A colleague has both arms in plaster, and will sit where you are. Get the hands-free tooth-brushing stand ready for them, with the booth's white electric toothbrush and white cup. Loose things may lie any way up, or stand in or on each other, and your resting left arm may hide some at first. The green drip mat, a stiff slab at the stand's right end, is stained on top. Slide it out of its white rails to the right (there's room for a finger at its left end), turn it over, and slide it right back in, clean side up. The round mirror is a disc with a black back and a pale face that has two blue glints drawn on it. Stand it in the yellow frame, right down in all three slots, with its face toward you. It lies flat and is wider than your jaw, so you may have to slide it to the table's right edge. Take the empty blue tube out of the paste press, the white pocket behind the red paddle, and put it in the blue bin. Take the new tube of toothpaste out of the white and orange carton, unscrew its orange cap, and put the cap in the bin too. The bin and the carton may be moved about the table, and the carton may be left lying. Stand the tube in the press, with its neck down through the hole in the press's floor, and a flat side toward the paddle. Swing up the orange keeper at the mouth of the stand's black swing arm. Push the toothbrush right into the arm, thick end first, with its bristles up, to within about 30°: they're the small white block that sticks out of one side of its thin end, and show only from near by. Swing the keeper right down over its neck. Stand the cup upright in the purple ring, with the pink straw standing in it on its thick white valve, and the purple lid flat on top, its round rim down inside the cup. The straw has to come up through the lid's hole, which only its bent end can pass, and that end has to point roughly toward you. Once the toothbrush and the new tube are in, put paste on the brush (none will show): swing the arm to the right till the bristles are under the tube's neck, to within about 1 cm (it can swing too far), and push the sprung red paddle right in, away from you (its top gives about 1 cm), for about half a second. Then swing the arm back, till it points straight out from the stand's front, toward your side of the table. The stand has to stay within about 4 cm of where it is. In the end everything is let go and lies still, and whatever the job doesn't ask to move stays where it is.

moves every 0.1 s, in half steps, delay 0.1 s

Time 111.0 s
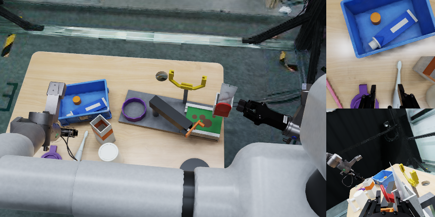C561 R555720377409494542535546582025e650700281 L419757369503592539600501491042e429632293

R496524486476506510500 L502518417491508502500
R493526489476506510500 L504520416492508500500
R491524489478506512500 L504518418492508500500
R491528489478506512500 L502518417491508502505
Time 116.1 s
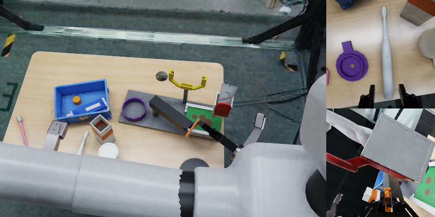C561 R528747377424500565530589536011e622708278 L420763339507595531598500479046e430623293

R495488490528500477490
R493488488528500477490
R493488488526500476490
R493488488526500476490e519498506
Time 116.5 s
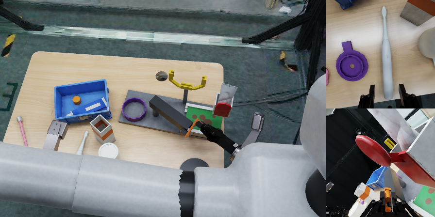C561 R527744375424500565544573552011e624708278 L420763339507595531598500479046e430623293

R493490488528500477490e519498508
R493490488530500476490
R491490487528500475490
R491492487528500477490
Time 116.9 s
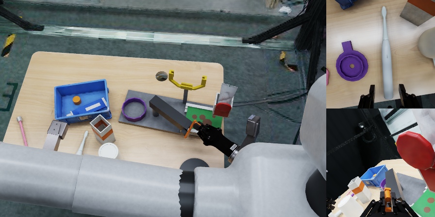C561 R525741372424500565556551565011e627707279 L420763339507595531598500479046e430624293

R493494488525500478490 L504524507
R495494490520500481490 L508544515500496500500
R496496493517500486490 L514546523
R498496493516502488490 L509534528
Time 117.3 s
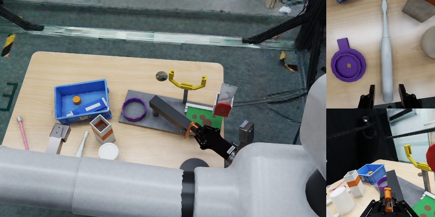C561 R523740370424501565562531572011e628707279 L421769338506595529598500480046e429629293

R498496493514502489490 L505526525
R499498496511500491490 L504520522
R499498498511500493490 L503514520
R501498498508500494490 L501512519
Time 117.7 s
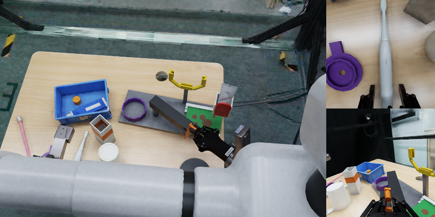C561 R521740369424501565564519575011e628707279 L422775340506595529598500480046e428635292

R501498498506502495490 L501510519
R497496495513502491490 L503508518
R496496493519500485490 L503508518
R494496492519500487490 L503508518
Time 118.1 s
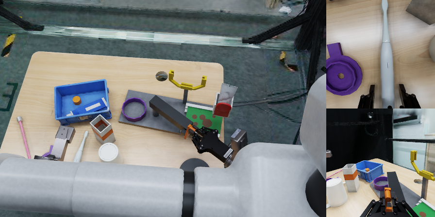C561 R520740367424501565565508576011e628707280 L422777341506595529598500480046e428638292

R499496496511500493490 L504502516502500501460
L507500511502498499460
R502496501 L510500509502500499467
R502496501 L505500510502500499477
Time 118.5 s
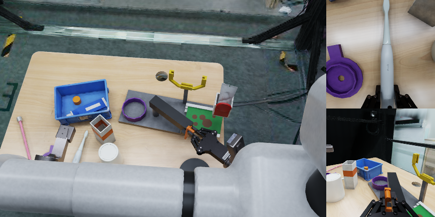C561 R520740367424501565565500576011e628707280 L422778342505595530598500481024e428639292

R502496501 L504500507501500498478
R502496501 L504500507501500498478
R502496501 L504498507
R502496501 L503498509
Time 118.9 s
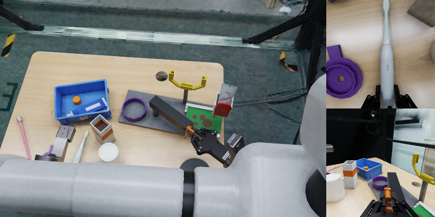C561 R520740367424501565565500576011e628707280 L422778342506595530598500481024e428639292

R502496501 L503500509
R502496501 L504500507
R502496501 L504498507
R502496501 L503498509
R502496501 L503500509
R502496501 L503498509
R502496501 L504498507
R502496501 L504500507
R502496501 L503500509
R502496501 L503498509
R502496501 L504498507
R502496501499502502514 L504498507
R502496501499502502514 L503498509
R502498501499500502511 L503500509
L503498509
L504498507
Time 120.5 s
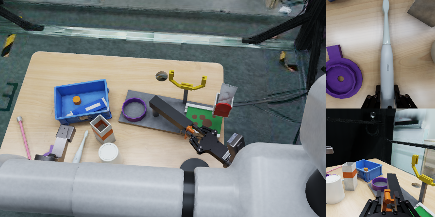C561 R520739367424500565565500576023e629707280 L422778342506595530598500481024e428639292

L504500507
L503498509
R525496487496502501500 L504468507504500501490
R545488474491502502500 L504438507508498502490
R554486464491500503500 L503424505508498502490
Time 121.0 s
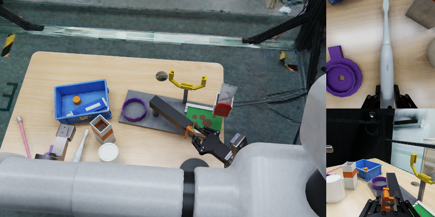C561 R523738365424501565565502576023e631706278 L422774343505595531598500482024e429636292

R535490473493500502500 L503452497
R529476492482502505500 L506450495515492506490
R532454505469504512500 L507434496530486511490
R535442510468502518500 L524434490532494512490
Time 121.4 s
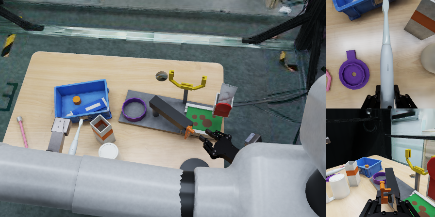C561 R531735362425507566566514574023e640704273 L422761344500591542599507487024e430624293

R531448507469500520500 L535442494532500512490
R527458506470500522500 L548450506530510511490
R525464505474500526500 L553454512526520512490
R524470505476500526500 L557460519523524513490
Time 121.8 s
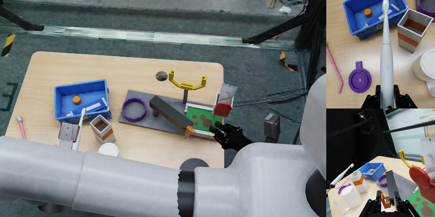C561 R537726364424510564562541567023e646701270 L429749346493578562597519486024e431618294

R522474504476498526500 L556466521523524515490
R520476502477498529500 L560470522521526513490
R522476504477498529500 L560472522519528512490
R520480502477498529500 L558472523519528512490
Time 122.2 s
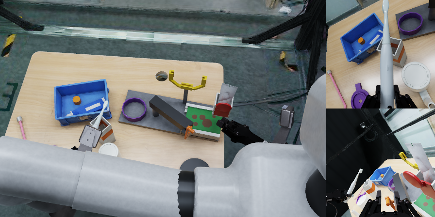C561 R541721365422506562552561560023e649700268 L439742350498567574591532474024e431619294

R520478504479498529500e497500482 L558472523519528512490
R518482501476498531506e493500481 L557472525521530513490
R520482504476500531506 L557472527521530513490
R518486503478498531500 L554472529521528515490
